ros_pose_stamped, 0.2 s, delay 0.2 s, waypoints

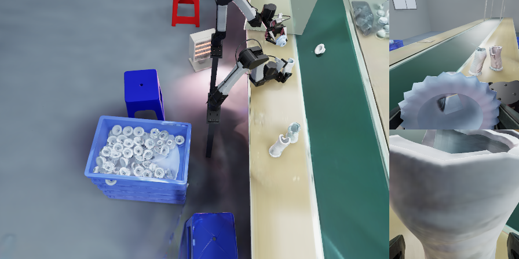R 432 33 44, 81 53 -24, 58 -80 18, 86. L 353 86 238, 40 -91 -1, -91 -40 1, 69. Camera -53 -1111 1389, -3 46 -89, 100 7 0
right_pose: {position: {x: 0.4324, y: 0.0326, z: 0.0440}, orientation: {x: -0.730, y: -0.296, z: -0.605, w: 0.119}}
right_gripper: {position: 0.0862}
left_pose: {position: {x: 0.3531, y: 0.0855, z: 0.2378}, orientation: {x: 0.597, y: -0.385, z: 0.588, w: 0.387}}
left_gripper: {position: 0.0687}

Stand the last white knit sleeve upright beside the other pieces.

right_pose: {position: {x: 0.4478, y: 0.0420, z: 0.0479}, orientation: {x: -0.727, y: -0.293, z: -0.609, w: 0.120}}
right_gripper: {position: 0.0864}
left_pose: {position: {x: 0.3529, y: 0.0856, z: 0.2388}, orientation: {x: 0.596, y: -0.384, z: 0.589, w: 0.388}}
left_gripper: {position: 0.0277}
